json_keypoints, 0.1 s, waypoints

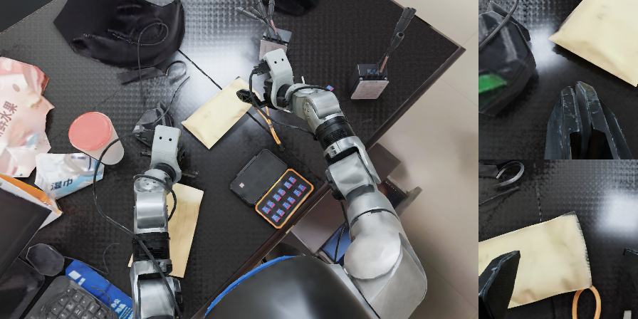R 436 -251 51, 79 19 -58, 3 -96 -28, 80. L 407 -38 26, 56 -58 -59, -70 -71 3, 0. Camera 85 13 722, 30 -19 -93, -54 -84 0
{"right": {"points": [340.7, -273.9, 120.6, 434.5, -202.9, 65.2, 437.1, -299.2, 37.1]}, "left": {"points": [339.5, 31.2, 97.1, 400.0, -45.3, 26.4, 414.0, -31.0, 25.8]}}

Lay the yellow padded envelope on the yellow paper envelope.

{"right": {"points": [341.7, -265.9, 114.9, 434.7, -193.5, 59.0, 437.2, -291.5, 29.9]}, "left": {"points": [340.1, 23.8, 102.9, 401.4, -53.8, 34.1, 415.6, -39.8, 33.9]}}
